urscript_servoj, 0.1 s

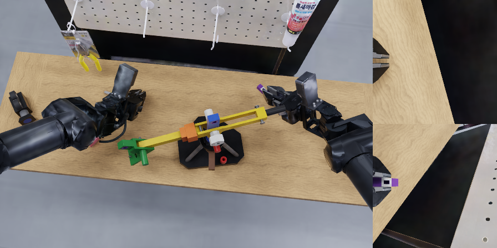R joints -61 -42 82 -59 -63 3 25, 632 -194 187, 59 64 -50, 72 -69 -3, 13. L joints -75 40 -107 -78 97 11 19, 601 183 151, 66 -24 -71, -34 -94 0, 7. Camera 136 -7 1164, 36 4 -93, 11 -99 0
servoj([-1.0559, -0.7253, 1.4357, -1.0351, -1.0953, 0.0440, 0.4338]) # right
rq_move(224) # right
servoj([-1.3057, 0.7068, -1.8756, -1.3651, 1.6964, 0.1916, 0.3333]) # left
rq_move(238) # left

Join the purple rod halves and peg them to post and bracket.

rq_move(255) # right
servoj([-1.3074, 0.7052, -1.8748, -1.3609, 1.6969, 0.1928, 0.3296]) # left
rq_move(255) # left
